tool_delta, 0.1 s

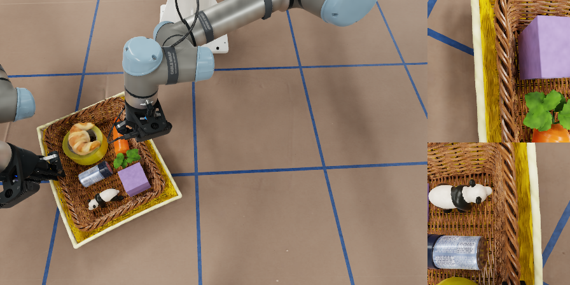R -405 724 238, 22 97 12, -85 25 -46, 15. L -197 722 356, -22 97 -11, -85 -24 -46, 16. Camera 803, 2 90 43, 100 -3 0

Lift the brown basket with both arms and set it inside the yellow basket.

R500498503500500500485 L501499502500500500484
